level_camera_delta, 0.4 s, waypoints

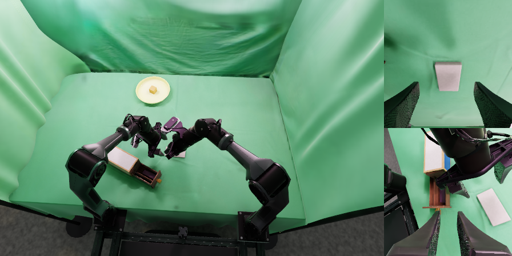R -75 832 360, -60 80 -2, 47 37 80, 22. L -119 955 429, 40 91 -7, 13 1 99, 76. Camera 1019, 1 88 48, 100 -1 0

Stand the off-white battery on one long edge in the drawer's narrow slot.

R504494496500498501501 L503506499500500500499
